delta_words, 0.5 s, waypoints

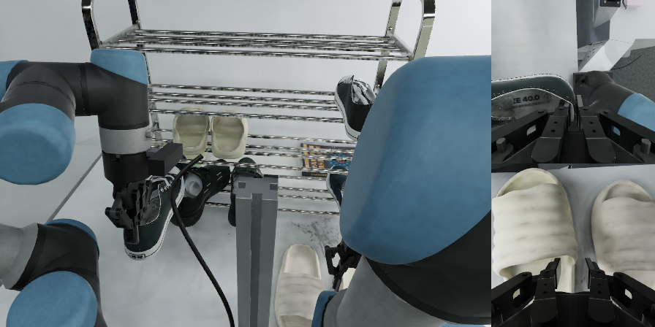R 225 635 443, -15 96 -23, -97 -11 20, 30. L -197 423 403, -5 97 -25, -11 -26 -96, 6. Camera 693, 0 57 82, 100 0 0

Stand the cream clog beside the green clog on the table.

R right 8 up 46 away 11 tipaway 13 ccw 1 tipright 3 L right 0 tipaway 0 close 6
